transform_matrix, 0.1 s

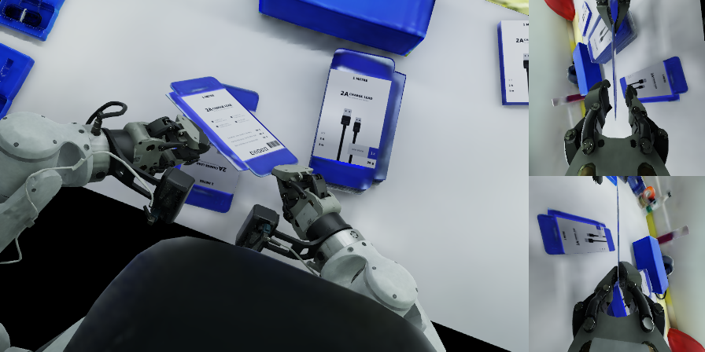R 332 26 139, 56 73 -39, 71 -17 69, 2. L 315 157 176, 45 -66 -60, -70 15 -70, 25. Camera 185 0 1037, 14 5 -99, 35 -94 0
right matrix: -0.439 0.707 0.555 0.332 0.659 -0.167 0.734 0.026 0.611 0.688 -0.392 0.139; gripper: 0.002
left matrix: -0.552 -0.701 0.452 0.315 -0.735 0.154 -0.660 0.157 0.393 -0.696 -0.600 0.176; gripper: 0.025

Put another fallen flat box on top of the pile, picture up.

right matrix: -0.367 0.735 0.570 0.331 0.640 -0.245 0.728 0.023 0.675 0.632 -0.381 0.141; gripper: 0.000
left matrix: -0.534 -0.704 0.469 0.302 -0.750 0.137 -0.647 0.186 0.391 -0.697 -0.600 0.185; gripper: 0.026
